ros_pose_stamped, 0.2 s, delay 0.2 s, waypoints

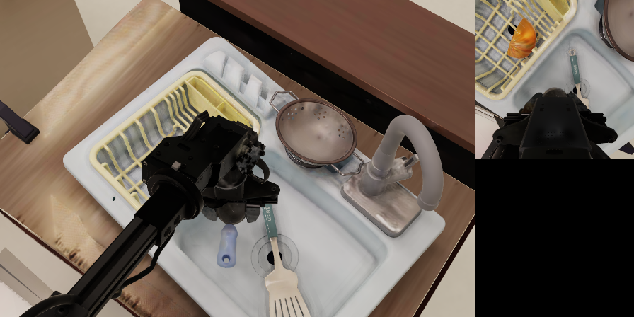R 276 17 120, 1 -3 -100, 53 -84 4, 35. Camera 82 -127 746, 36 25 -90, 57 -82 0
pose: {position: {x: 0.2763, y: 0.0166, z: 0.1205}, orientation: {x: 0.960, y: 0.278, z: 0.002, w: 0.018}}
gripper: {position: 0.0348}

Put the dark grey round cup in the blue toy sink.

pose: {position: {x: 0.2705, y: 0.0129, z: 0.0782}, orientation: {x: 0.947, y: 0.320, z: 0.000, w: 0.005}}
gripper: {position: 0.0000}
